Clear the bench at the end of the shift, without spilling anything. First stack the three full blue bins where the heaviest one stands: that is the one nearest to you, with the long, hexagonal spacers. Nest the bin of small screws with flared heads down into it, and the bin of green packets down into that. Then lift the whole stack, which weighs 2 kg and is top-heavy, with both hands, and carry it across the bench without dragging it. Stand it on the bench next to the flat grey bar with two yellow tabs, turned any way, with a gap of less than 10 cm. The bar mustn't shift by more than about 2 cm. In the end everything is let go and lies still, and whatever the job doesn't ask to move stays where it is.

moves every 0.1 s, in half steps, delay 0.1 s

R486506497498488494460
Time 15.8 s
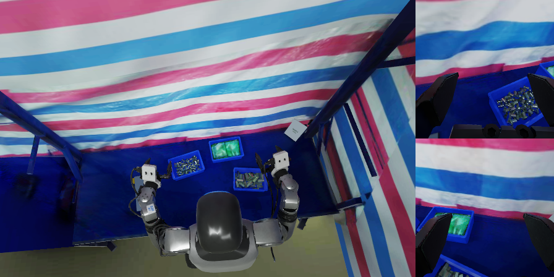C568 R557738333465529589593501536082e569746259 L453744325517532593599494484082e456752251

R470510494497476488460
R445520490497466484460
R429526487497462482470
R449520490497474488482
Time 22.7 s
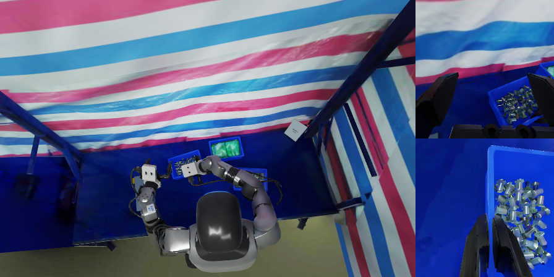C568 R479780319442580489466488593003e540731295 L453744325517532593599494484082e456752251

R494408502500504504498
R488378501499510510498
R510378499497514512498
R538390499495518512498
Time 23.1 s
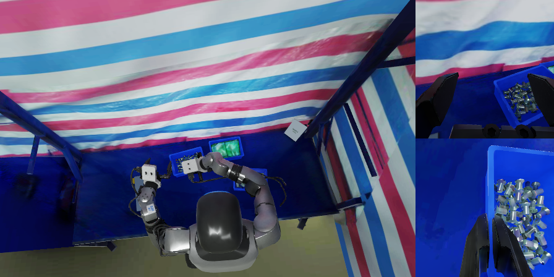C568 R481767319442581491471490595003e544728297 L453744325517532593599494484082e456752251

R564426502497520510498
R568450501497516510498
R556468498499510510498
R556472504501510510498
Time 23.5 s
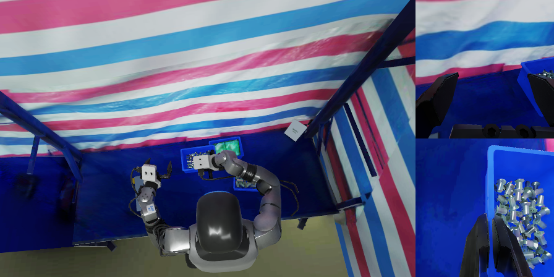C568 R494759319440580495484494598003e555726297 L453744325517532593599494484082e456752251

R560474506501512512498
R558476508501512510498
R560476508503512510498
R560476508503510510498
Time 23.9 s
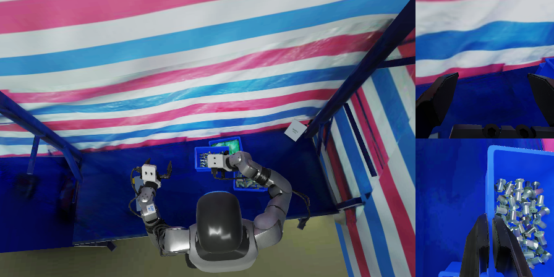C568 R506758319438579498493497600003e566727292 L453744325517532593599494484082e456752251

R560478508503510508498
R561476510503510510498
R563476510503510510498
R561478512503512508498
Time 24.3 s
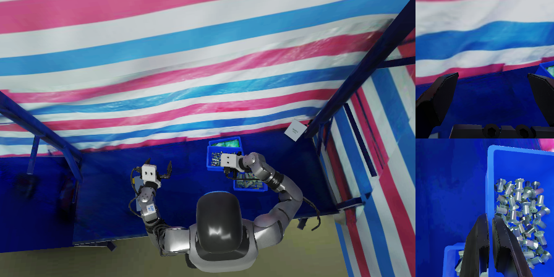C568 R518759319437578502502499600003e574727286 L453744325517532593599494484082e456752251

R561476514505512508498
R565478513505512510498
R565480513505512508498
R563478514505512508498
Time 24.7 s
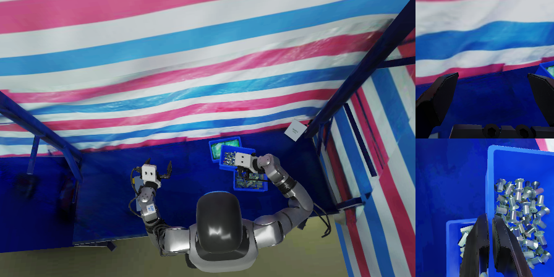C568 R531759319436577506511502599003e581725278 L453744325517532593599494484082e456752251

R553476516505508508498
R553478516506510506498
R543480513506508506498
R529480510506504504498
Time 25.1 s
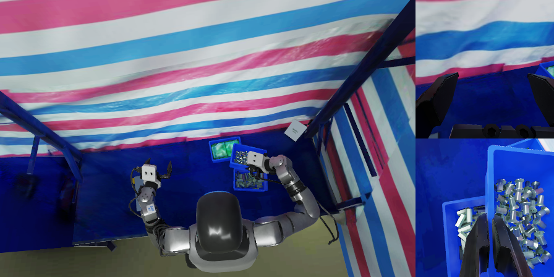C568 R541759320435575510519503598003e585724273 L453744325517532593599494484082e456752251

R523480512506504504498
R521480509506504504498
R521482509504504504498
R519482509506502502498
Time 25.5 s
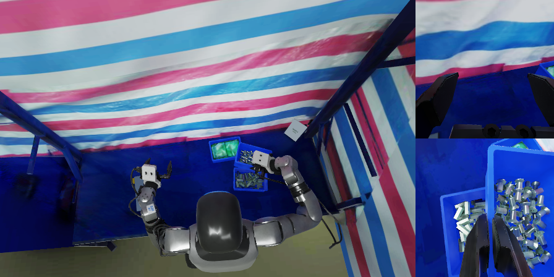C568 R545759320434575511522504597003e586723271 L453744325517532593599494484082e456752251

R517482509506502502498
R520484507506502502498
R520484507504504504498
R513482509506502502498
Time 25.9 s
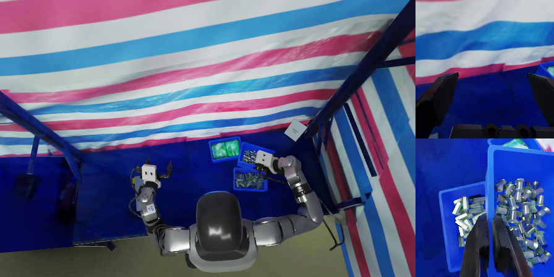C568 R548759320434574512524505597003e586722270 L453744325517532593599494484082e456752251

R507482509506500502498
R501482508506498502498
R502484506506498502498
R499484508506500502498
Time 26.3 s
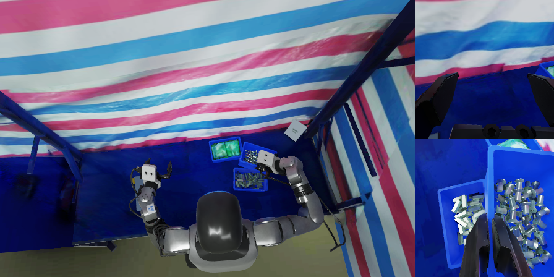C568 R549759321434574513525505597003e587722269 L453744325517532593599494484082e456752251

R499482508506498502498
R500486506
R500490504
R502494502
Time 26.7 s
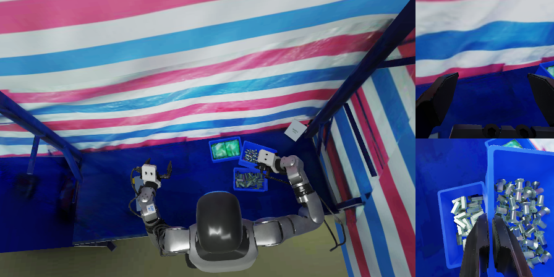C568 R549757321433573514524504597003e587722269 L453744325517532593599494484082e456752251

hold
hold
hold
hold
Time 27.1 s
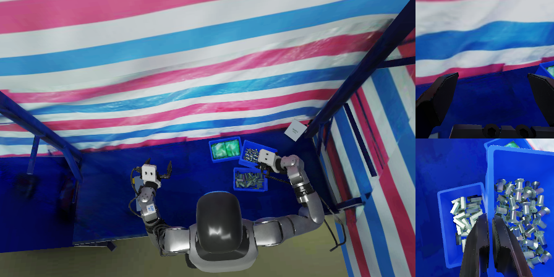C568 R549756321433573514524503597003e587722269 L453744325517532593599494484082e456752251

R495502486500488500498
R488504473498476500498
R485506463498466500498
R485510457496462498498
R480510444498474498498
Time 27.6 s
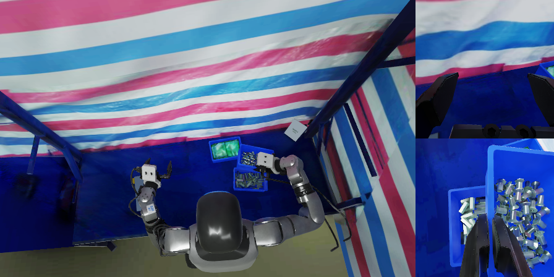C568 R547756317431572505510504599003e587721269 L453744325517532593599494484082e456752251

R477510430498488498498
R476508438
R478504444
R484508447e511484455
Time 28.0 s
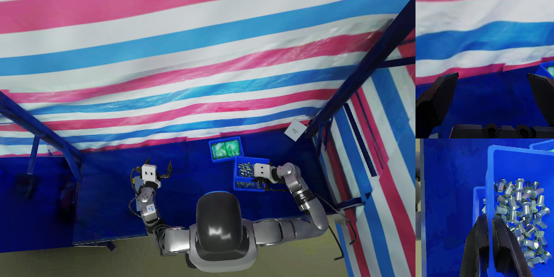C568 R545758307432573497502506600003e589720264 L453744325517532593599494484082e456752251

R490518445e509488457
R489518461
R489520487
R496528494
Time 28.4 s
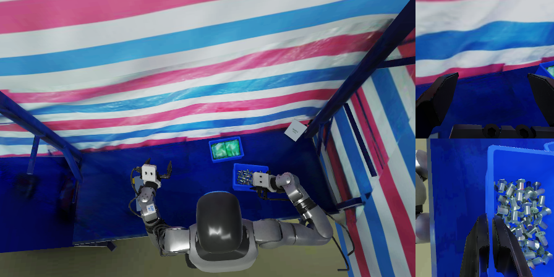C568 R543760300432573499503504600003e590719257 L453744325517532593599494484082e456752251

R504528498
R512524501
R518514505
R518510505
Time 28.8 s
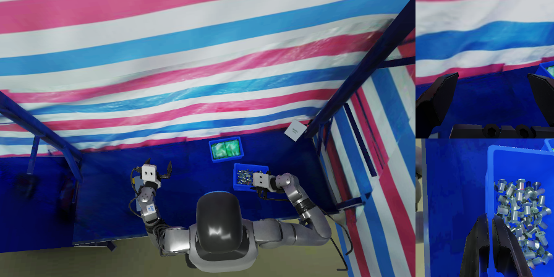C568 R544763301432573500503503600003e590720257 L453744325517532593599494484082e456752251

R518508507
R515510509
R512512505
R510516505498502498498
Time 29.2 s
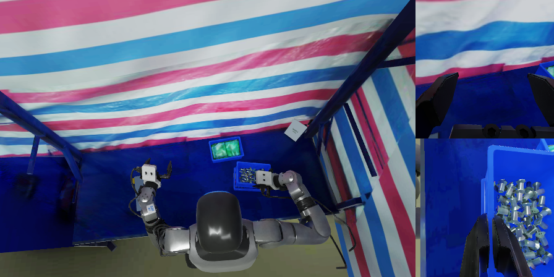C568 R547763303431572499502503600003e589721258 L453744325517532593599494484082e456752251

R506524498502502494498
R502530494505502492498
R499532490509502489498
R495530488509502489498
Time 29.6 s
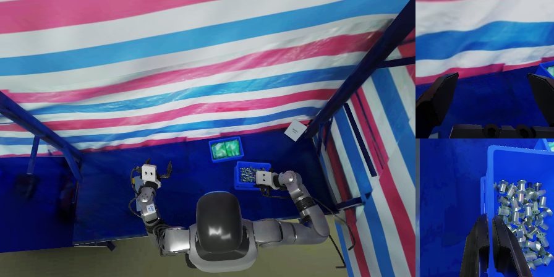C568 R547765304433574501501500600003e589722258 L453744325517532593599494484082e456752251

R493528487507502490498
R495522490504502494498
R493520489504502494498
R493520487507502492498
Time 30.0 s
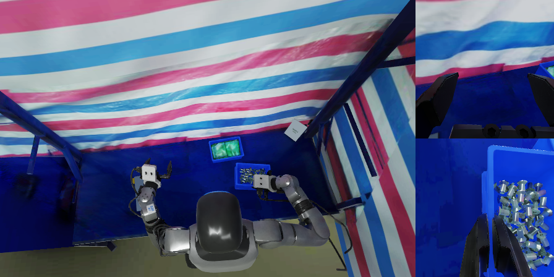C568 R547768303436577506502494600003e589722256 L453744325517532593599494484082e456752251

R491522487507502490498
R491520487507500492498
R493516487
R493512487
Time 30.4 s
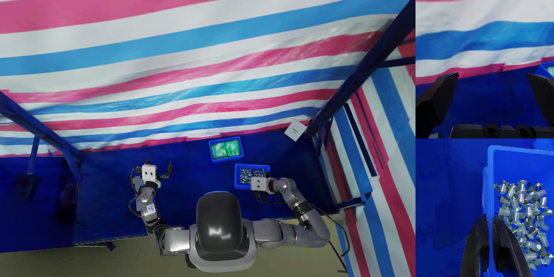C568 R546770302440580510502489599003e589722255 L453744325517532593599494484082e456752251

R495508490
R495508490
R495508490
R495508490
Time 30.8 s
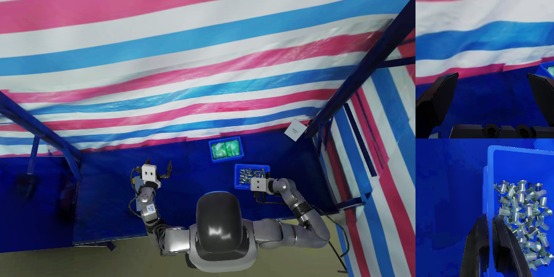C568 R546771302441580511502488599003e589722255 L453744325517532593599494484082e456752251

R495506490
R497504490
R497504492
R499504492
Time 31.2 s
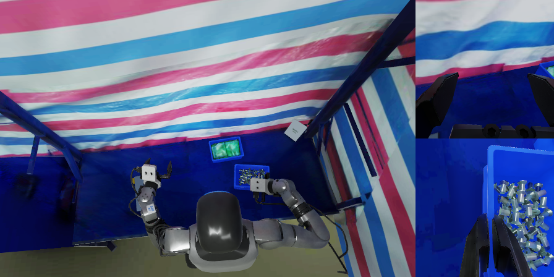C568 R546771302441580512503488599003e589723255 L453744325517532593599494484082e456752251

R498504494
R500504496
R500504496
R500502496
R502502496
R502502498
R502502498498500500518
R502502498498500500518
R502502500498502500514
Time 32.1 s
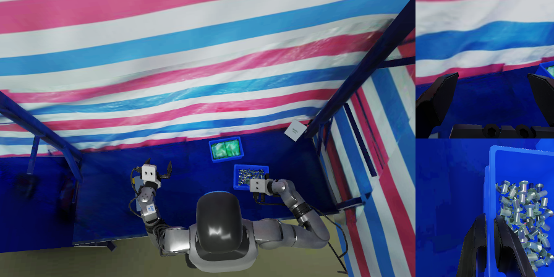C568 R545771301440579509501489599011e589723254 L453744325517532593599494484082e456752251

R505500508
R505500508
R504498506
R502498504
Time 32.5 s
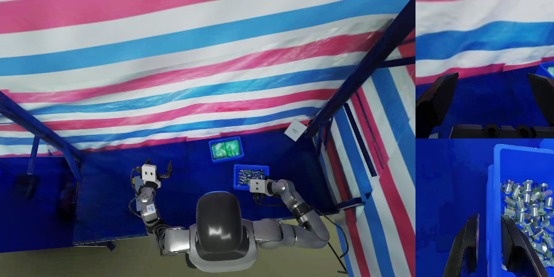C568 R545772301440580509501490599019e589722254 L453744325517532593599494484082e456752251

R510466499
R521436493
R507432509502494496500
R486444531504490494500
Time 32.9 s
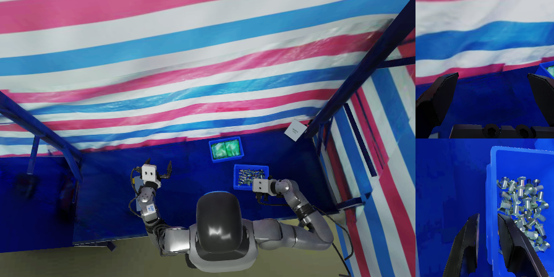C568 R548766300441580509502490599019e590719254 L453744325517532593599494484082e456752251

R467470550503490490500
R458494551497492488500
R456508551495492488500
R460520551493494485500
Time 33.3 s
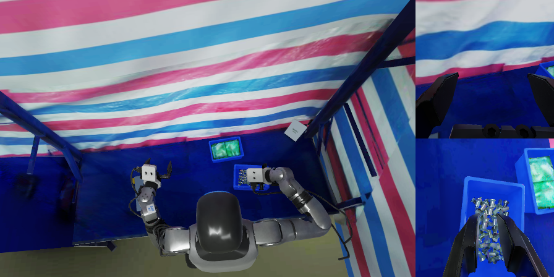C568 R542758309443581510495484599019e590717264 L453744325517532593599494484082e456752251

R464524554493494483500
R464524560495494482500
R483520539497498486500
R483518539499498486500
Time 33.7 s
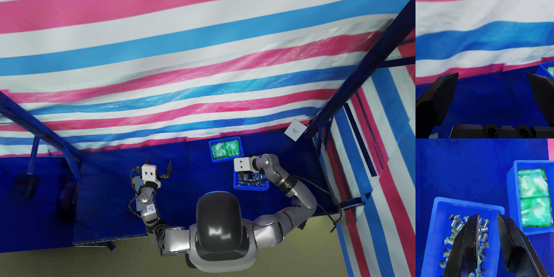C568 R532760320447585504488487598019e581722281 L452744325517532593599494484082e456752251

R479514543501496488500
R470508550503494488500
R479510543503496490500
R486506535503496490500
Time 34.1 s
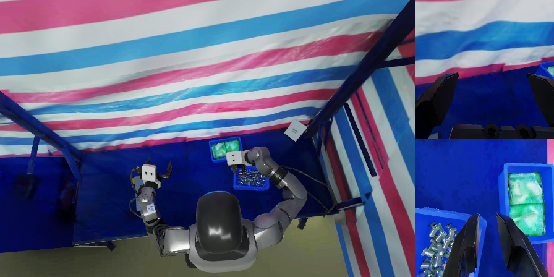C568 R527762327452588502485489598019e575723288 L452744325517532593599494484082e456752251

R486504531503496492500
R490500527505496492500
R490500523504496494500
R491496521504496494500
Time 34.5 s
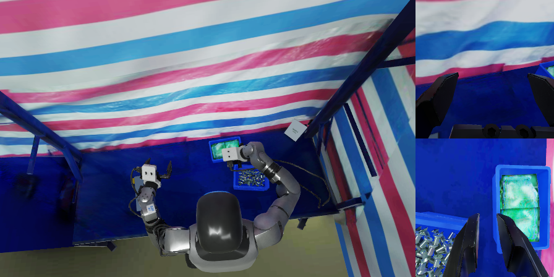C568 R524764330455589501483490598019e570723292 L452744325517532593599494484082e456752251

R489496521504496496500
R491494521504496494500
R491496521504496494500
R493494516506498496500
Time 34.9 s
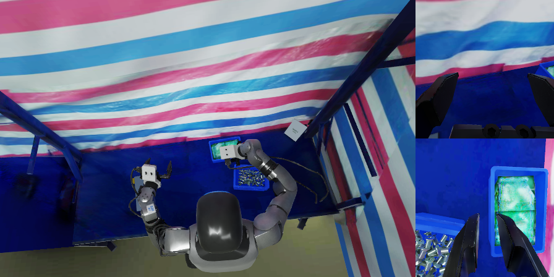C568 R523764333457590500481490598019e568722294 L452744325517532593599494484082e456752251

R497494510
R499490508
R499492508
R499492510
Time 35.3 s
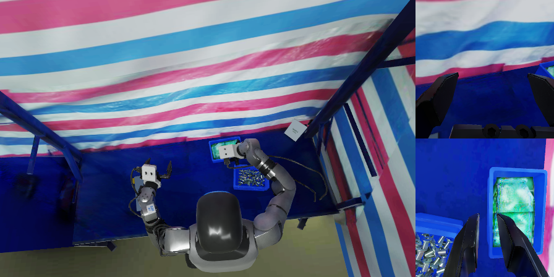C568 R522764333458591500480491598019e566722295 L452744325517532593599494484082e456752251

R499492510
R499492508
R498494506
R498496504
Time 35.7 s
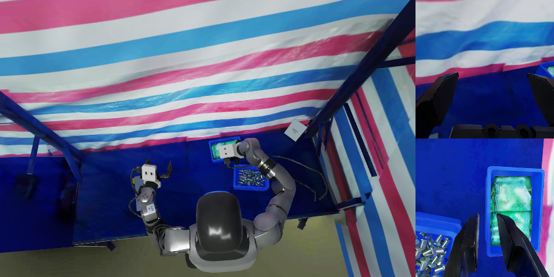C568 R522764334458591501480489597019e566722295 L452744325517532593599494484082e456752251

R498496502
hold
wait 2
R500522502
R502542506
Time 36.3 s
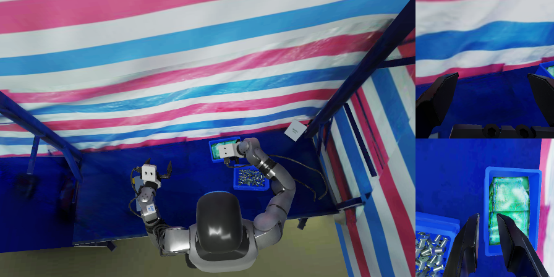C568 R522764335458591502480488597019e566722295 L452744325517532593599494484082e456752251

R503562508
R506568506498502498500
R506562504
R506556504
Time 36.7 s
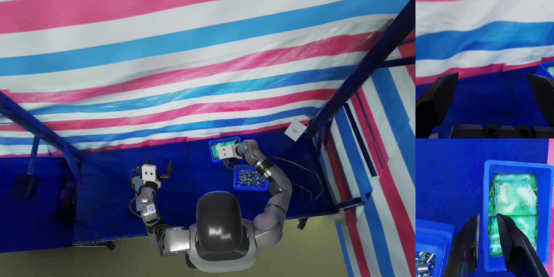C568 R521772336457590503480488597019e564725295 L452744325517532593599494484082e456752251

R506542502
R504532498
R506520496498500498480
R504514494498500498480
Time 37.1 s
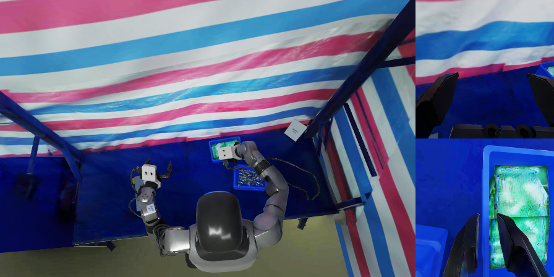C568 R522778337458590503481488597019e561727295 L452744325517532593599494484082e456752251

R502510494498500498491
R502508498
R502508498
R502508498
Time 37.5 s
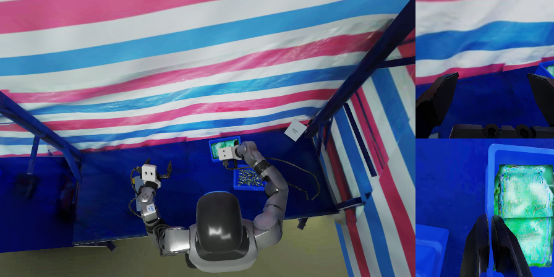C568 R522778337458591502480489597003e561727294 L452744325517532593599494484082e456752251

R504498498
R504490498
R502468498
R502446498
R496414504500506504498
R487386509501512510498
